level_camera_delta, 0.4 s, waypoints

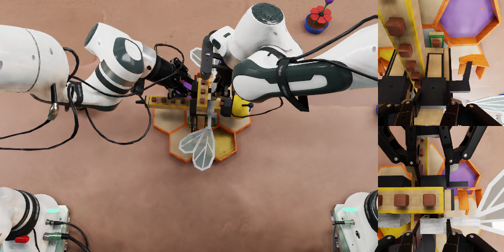R 74 868 459, -26 97 1, 7 1 100, 39. L -2 873 464, 70 71 -3, 5 0 100, 38. Camera 1042, -1 93 36, 100 2 0

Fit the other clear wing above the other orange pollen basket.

R503501500500500501461 L500500500500500500462
